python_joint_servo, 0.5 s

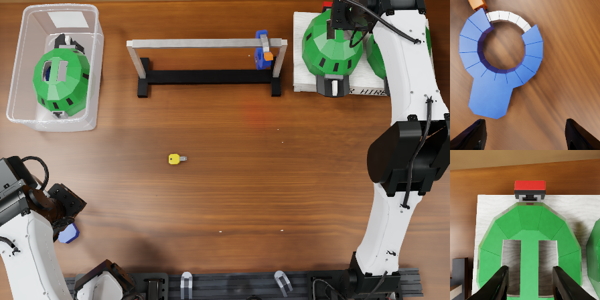R joints 0 129 129 -56 4 4, 566 -247 191, 54 -4 -84, -8 -100 0, 33. L joints 38 64 40 -56 -1 -16, 156 366 87, 14 11 -98, 79 -61 4, 57. Camera 30 32 894, 31 -1 -95, -2 -100 0
right.servo_j([0.008, 2.252, 2.250, -0.984, 0.069, 0.072])
right.gripper.move(0.033)
left.servo_j([0.657, 1.109, 0.693, -0.978, -0.018, -0.273])
left.gripper.move(0.057)

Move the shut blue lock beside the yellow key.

left.servo_j([0.900, 0.935, 0.479, -0.761, 0.019, 0.255])
left.gripper.move(0.059)
